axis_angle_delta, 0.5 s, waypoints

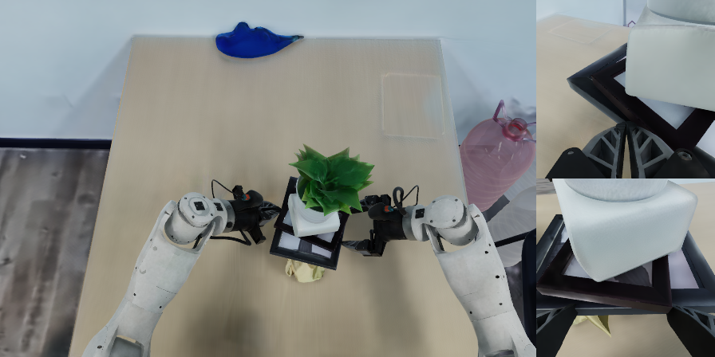R 438 -148 129, 18 76 -63, 97 -23 0, 80. L 477 27 131, 33 -74 -58, -91 -41 0, 0. Camera 20 28 1194, 46 2 -89, 2 -100 -1

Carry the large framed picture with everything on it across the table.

right position: -0.5 -1.6 0.8; rotation: 0.89 -0.32 -0.31 2.1
left position: -1.3 -5.2 0.6; rotation: -0.77 0.26 -0.58 2.8
